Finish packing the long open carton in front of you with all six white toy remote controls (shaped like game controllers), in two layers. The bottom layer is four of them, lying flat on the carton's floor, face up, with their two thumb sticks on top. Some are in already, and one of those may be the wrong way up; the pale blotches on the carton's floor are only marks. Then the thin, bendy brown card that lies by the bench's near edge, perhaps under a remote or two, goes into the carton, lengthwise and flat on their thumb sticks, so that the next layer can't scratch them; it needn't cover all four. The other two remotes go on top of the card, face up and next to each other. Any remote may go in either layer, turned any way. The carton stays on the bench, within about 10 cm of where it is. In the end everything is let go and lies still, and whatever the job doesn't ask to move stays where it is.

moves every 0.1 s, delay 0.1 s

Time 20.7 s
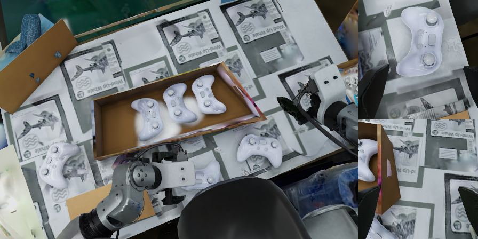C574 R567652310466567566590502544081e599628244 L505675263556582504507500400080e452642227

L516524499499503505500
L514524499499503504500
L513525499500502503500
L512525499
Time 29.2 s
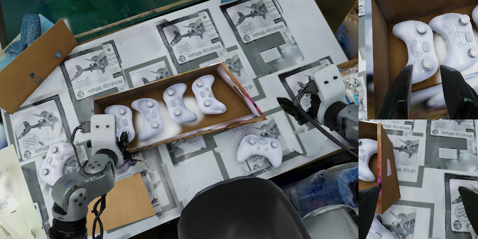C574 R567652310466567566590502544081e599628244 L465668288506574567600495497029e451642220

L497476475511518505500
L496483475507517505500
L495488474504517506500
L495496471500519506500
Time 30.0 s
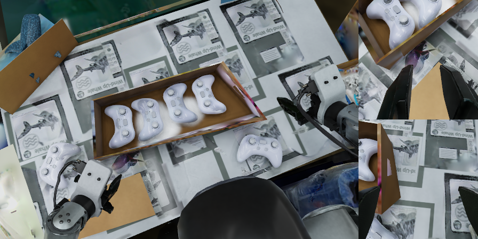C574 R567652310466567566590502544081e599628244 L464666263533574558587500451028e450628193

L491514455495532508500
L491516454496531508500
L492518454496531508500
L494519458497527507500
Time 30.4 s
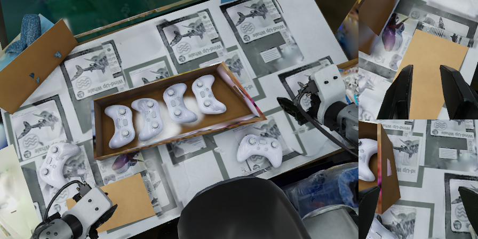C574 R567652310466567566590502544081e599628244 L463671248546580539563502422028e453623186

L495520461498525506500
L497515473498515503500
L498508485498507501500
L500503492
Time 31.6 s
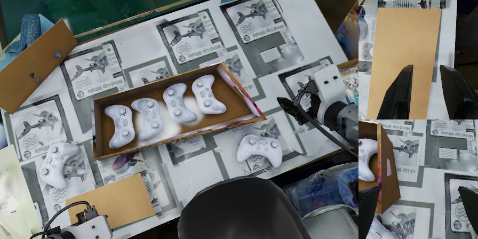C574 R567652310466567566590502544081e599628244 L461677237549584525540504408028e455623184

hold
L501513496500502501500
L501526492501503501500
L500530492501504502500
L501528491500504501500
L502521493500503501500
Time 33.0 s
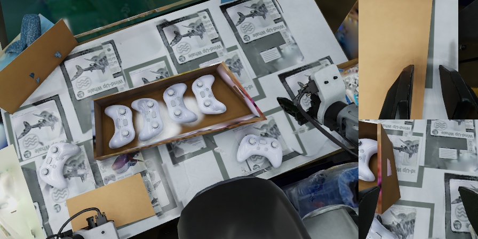C574 R567652310466567566590502544081e599628244 L461692233548584523535505407025e456629186

L500500501500500500493
L500500500500500500493
L500500500500500500493
L500500500500500500493
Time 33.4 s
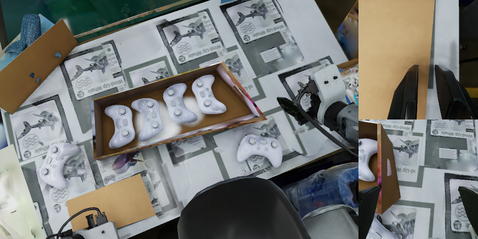C574 R567652310466567566590502544081e599628244 L461692233548584523535505407016e456630186

L500500500500500500494
L500500500500500500495
L500500500500500500495
L500500500500500500495
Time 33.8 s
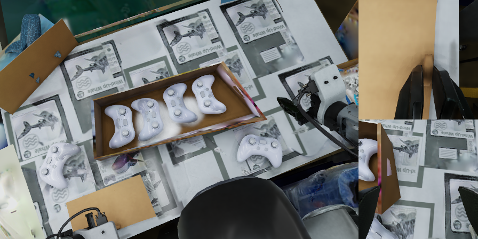C574 R567652310466567566590502544081e599628244 L461692233548584523535505406009e456629186

L500500500500500500495
L499487502499500500506
L499474505497500499500
L497464512499500499500
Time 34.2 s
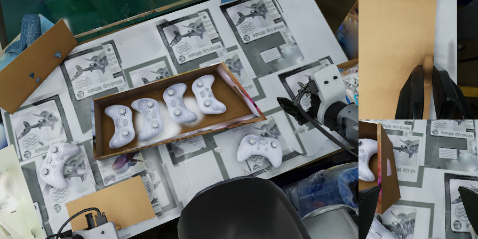C574 R567652310466567566590502544081e599628244 L461691233548585521535504406009e455628186

L495463518502499500500e497490500
L493464522505499501500e498495500
L492465523508499502500
L490469526509500503500
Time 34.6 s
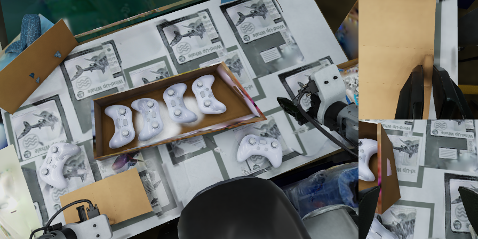C574 R567652310466567566590502544081e599628244 L460679238548585522535505406009e453624186

L489472529511500504500
L488475531512499504500
L488476531513499504500
L492483522509499503500
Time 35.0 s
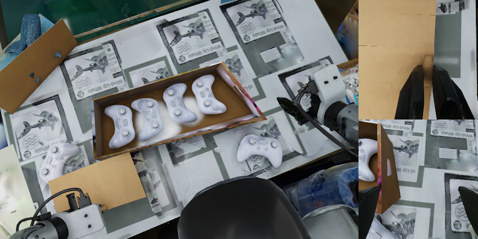C574 R567652310466567566590502544081e599628244 L456671246545584530534515407009e452623188

L495489515507499502500
L497494508504498501500
L497495507504499501500
L497495507504499500500
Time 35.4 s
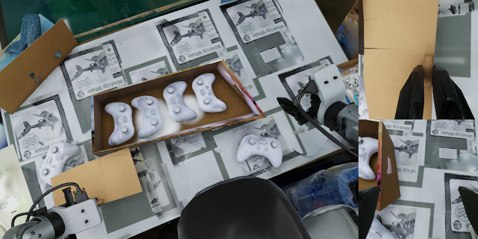C574 R567652310466567566590502544081e599628244 L455668249544584533533519408009e451623189

L497495507504499501500
L498496506503499500500
L499497504
L499498502
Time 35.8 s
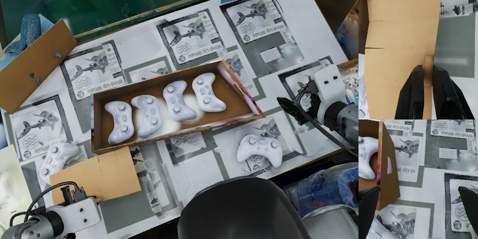C574 R567652310466567566590502544081e599628244 L455667250544583535534522408009e451623189

hold
hold
hold
hold
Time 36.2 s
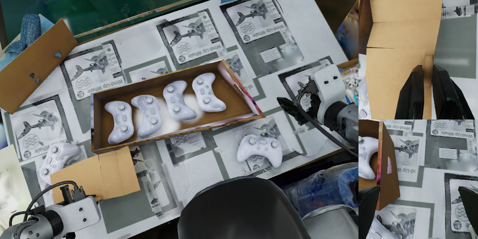C574 R567652310466567566590502544081e599628244 L455667251544582536534522409009e451623189

hold
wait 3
L503493494
L505486488
L506472490
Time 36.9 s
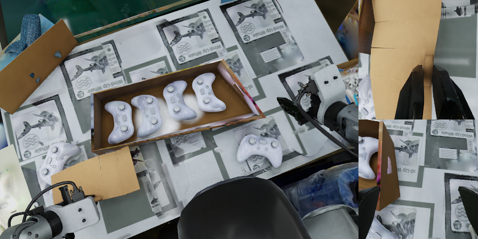C574 R567652310466567566590502544081e599628244 L455665250543582537535523409009e451622189

L506463493
L506458498
L505458499e498480500
L504473498e498484500
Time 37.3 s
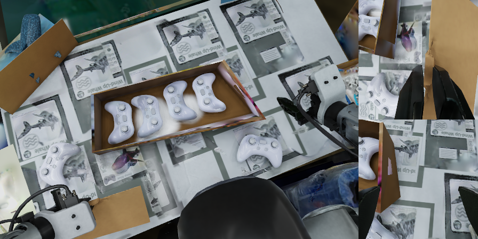C574 R567652310466567566590502544081e599628244 L456653249543582538535524409009e452620186

L503488497
L501497498
L501501496
L501502495
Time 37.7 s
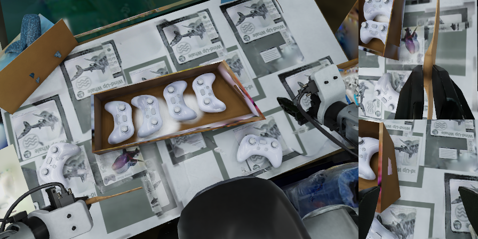C574 R567652310466567566590502544081e599628244 L457648249543582538534524409009e452616187

L501503495
L501502497
L500502498
L500502498
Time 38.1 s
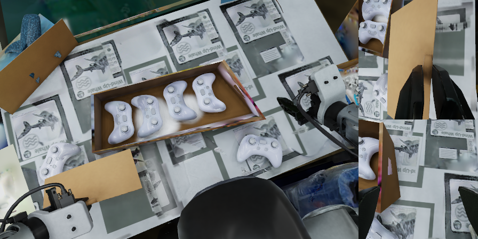C574 R567652310466567566590502544081e599628244 L457648249543582537534524409009e452616187

L500502499
hold
hold
hold
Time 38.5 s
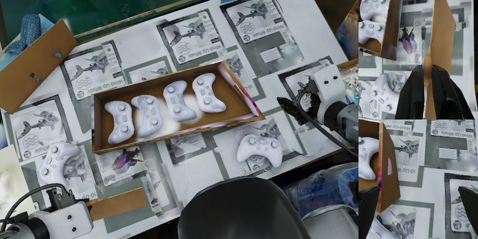C574 R567652310466567566590502544081e599628244 L457648248543582537534523409009e452616187

hold
hold
hold
hold
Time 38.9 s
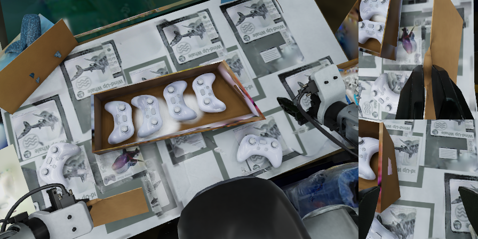C574 R567652310466567566590502544081e599628244 L457648248543582537534523409008e452616187

hold
hold
hold
hold
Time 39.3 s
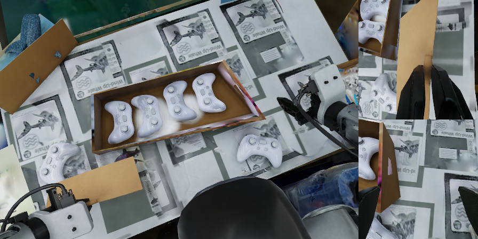C574 R567652310466567566590502544081e599628244 L457648249543582537534523409008e452616187

hold
hold
hold
hold
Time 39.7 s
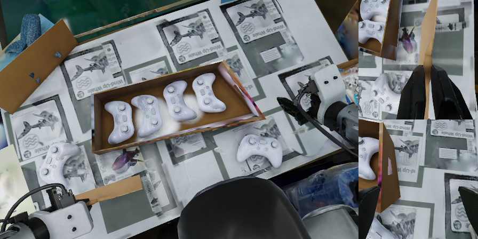C574 R567652310466567566590502544081e599628244 L457648249543582537534523409007e452616187

hold
hold
L500500500500500500506
hold
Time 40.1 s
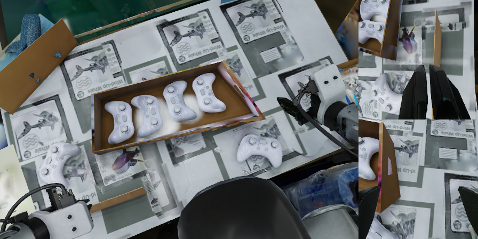C574 R567652310466567566590502544081e599628244 L457648249543582537534523409004e452616187

hold
L500499500500500500506
hold
hold
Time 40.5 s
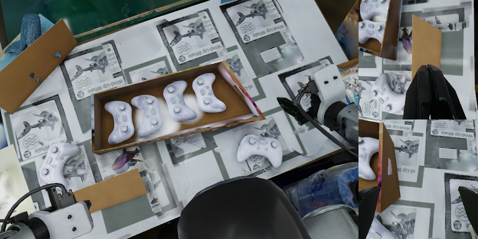C574 R567652310466567566590502544081e599628244 L457648249543582537534523409000e452616187

hold
hold
hold
L500525498497500499514
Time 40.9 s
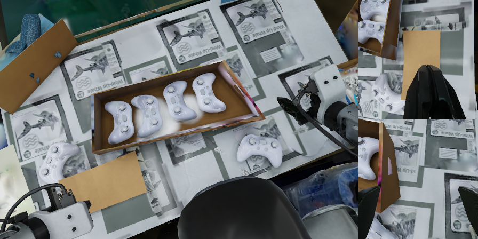C574 R567652310466567566590502544081e599628244 L457648249543582537534523409000e452616187

L500551495493500497510
L499567493491500497515
L500568492490500496509
L501560492491500497512
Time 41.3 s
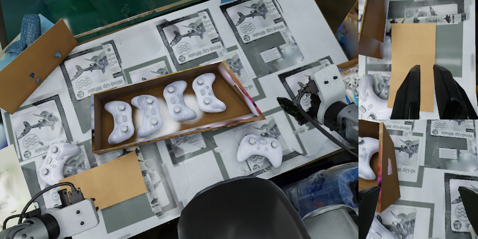C574 R567652310466567566590502544081e599628244 L456663248545583531535516407016e450617189

L501555491492500498507
L503545490493500498506
L503537490494500498500
L503531491495501498500
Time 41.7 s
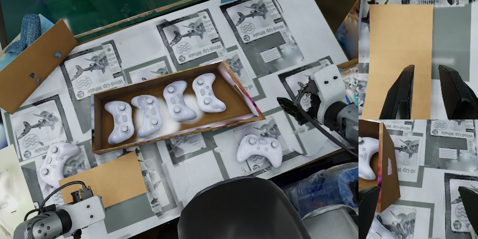C574 R567652310466567566590502544081e599628244 L456680247547585526535509407026e448620195

L503530494497501498500
L502521494497501499500
L503512494497501499500
L502504496
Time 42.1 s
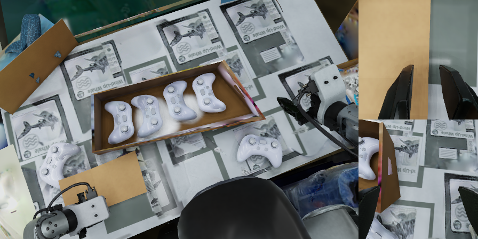C574 R567652310466567566590502544081e599628244 L456688246548584523536506407027e448626197

L502501499
L502501499
L502500500
L502500500
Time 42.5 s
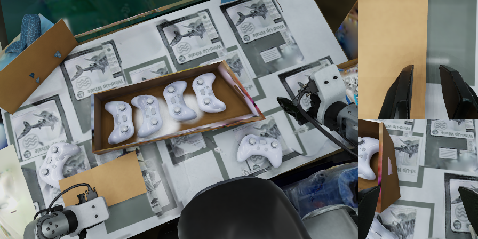C574 R567652310466567566590502544081e599628244 L456689246548585522535505407027e448626197

hold
hold
L501503500
L501507500
L500510500
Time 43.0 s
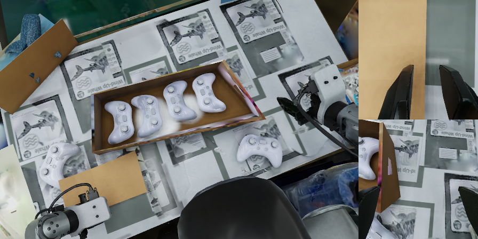C574 R567652310466567566590502544081e599628244 L457689246549584522535505406027e448627197

L499511499
L498508498
L499504498
L499501498500500501495
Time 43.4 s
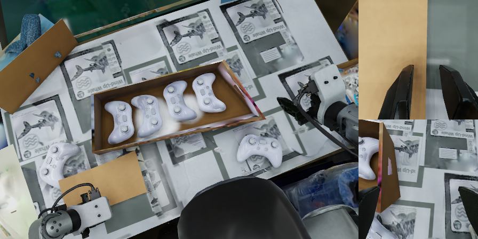C574 R567652310466567566590502544081e599628244 L457692246549584522535505406027e448629197

L499500499500500500495
L499500500500500500493
L499500501500500500493
L500500500500500500493
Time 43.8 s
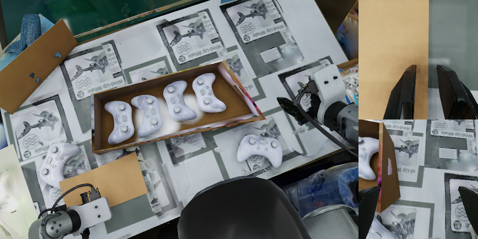C574 R567652310466567566590502544081e599628244 L457692246549584522534505406020e448629197

L500500500500500500493
L500500499500500500493
L500500499500500500495
L500500500500500500495
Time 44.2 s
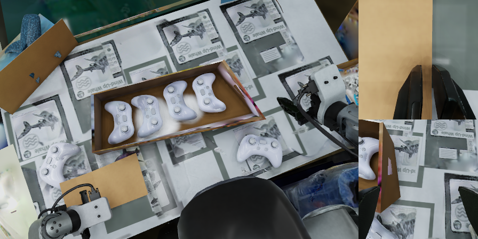C574 R567652310466567566590502544081e599628244 L457692245549584522534505406010e448629197

L500500501500500500495
L500500501500500500495
L500500500500500500495
L500495499500500500506
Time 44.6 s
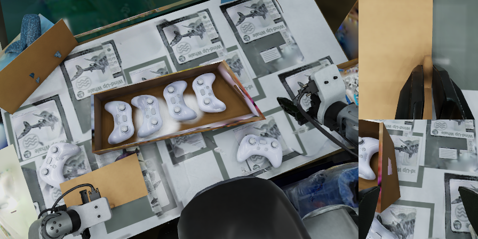C574 R567652310466567566590502544081e599628244 L457692246549584522534505406009e448629197

L500489499501500501500
L500479500
L500473503504500501500
L501469504504500501500
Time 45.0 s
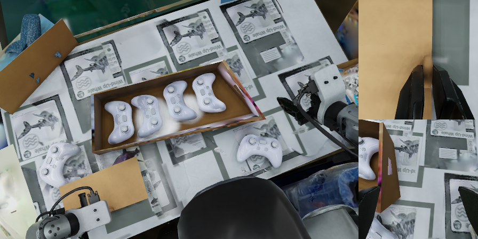C574 R567652310466567566590502544081e599628244 L457689243548585521534504406009e448625196

L501467506505499501500
L500466507506500501500
L499466508506500501500
L499476508505500501500
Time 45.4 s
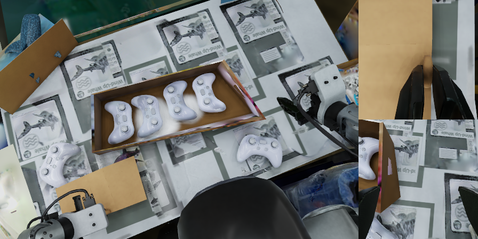C574 R567652310466567566590502544081e599628244 L457679243547585524534507406009e448617192

L499487506503500500500
L499495504
L500498501
hold
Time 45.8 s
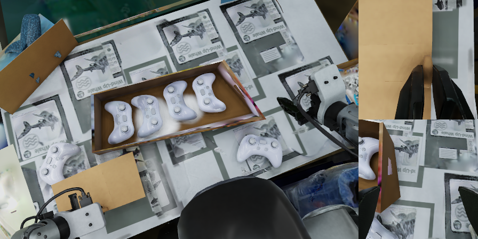C574 R567652310466567566590502544081e599628244 L457674244547584526534510407009e449616191

hold
hold
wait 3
L502486503501504493500
L504472505501507485500
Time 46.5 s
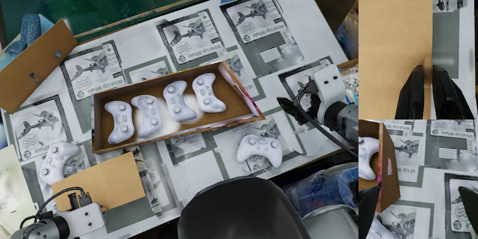C574 R567652310466567566590502544081e599628244 L457674244548584526534509406009e449616192

L507467512502509482500
L510469515502508482500
L515478520502507487500
L517486523501506490500
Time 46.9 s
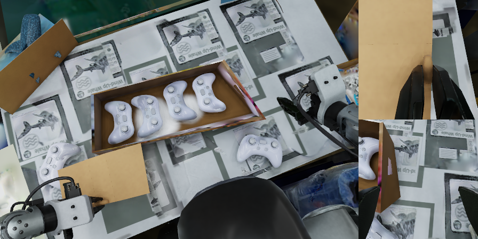C574 R567652310466567566590502544081e599628244 L460663250565572522524508403009e446615198

L518493524500504495500
L518498522499501498500
L518503518497499501500
L517502520498499503500
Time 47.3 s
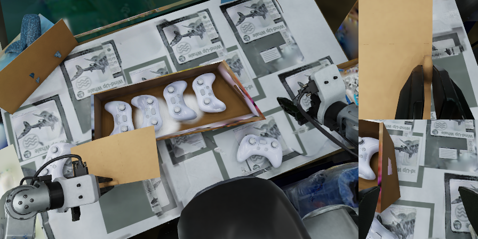C574 R567652310466567566590502544081e599628244 L466658260570568521519511402009e444614205

L516504520497499504500
L515505520497499505500
L515505520497499506500
L514506520498498507500
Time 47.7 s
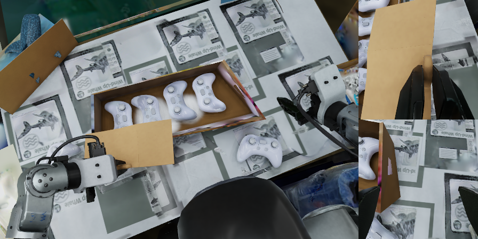C574 R567652310466567566590502544081e599628244 L473657268568570521518512402009e443619211

L514505522498498507500
L514506524498497507500
L516506527498497507500
L516507528498497508500
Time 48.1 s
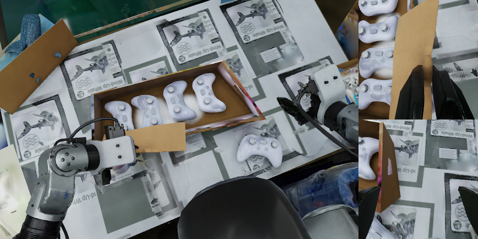C574 R567652310466567566590502544081e599628244 L480657277564574521518513402009e443624221

L517508530497497509500
L517508533497497510500
L511512528495496511500
L507514521494496511500
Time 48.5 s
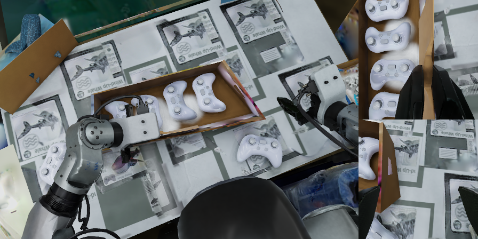C574 R567652310466567566590502544081e599628244 L488658288558579521518512402009e447627234

L501510512496496507500
L499504507499498504500
L497500504
L498498504
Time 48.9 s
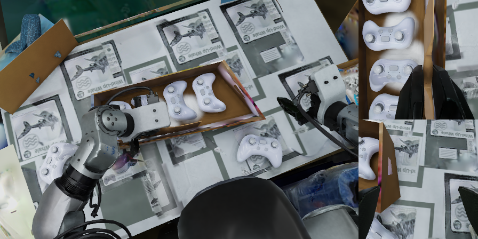C574 R567652310466567566590502544081e599628244 L489662291552584518520508402009e450628241

L499497504
L499497504
L500498503
L500499502
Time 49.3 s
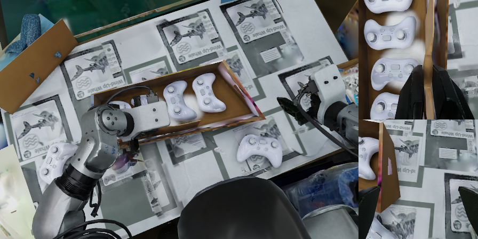C574 R567652310466567566590502544081e599628244 L489661291551584518520509403009e450628241

hold
hold
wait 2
L500492500
L500484500501499500500
